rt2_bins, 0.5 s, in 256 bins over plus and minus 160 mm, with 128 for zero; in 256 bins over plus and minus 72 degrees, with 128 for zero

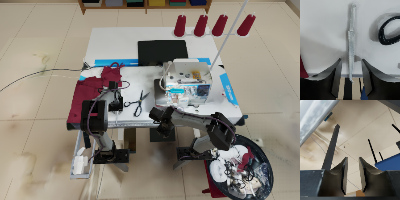R 109 -62 56, 8 -8 -99, -64 -77 1, 24. L 296 236 18, 22 0 -98, 0 -100 0, 41. Camera -179 42 971, 51 -3 -86, -4 -100 2

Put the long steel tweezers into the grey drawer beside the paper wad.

0 128 128 128 128 128 128 185 128 128 128 128 128 128 133
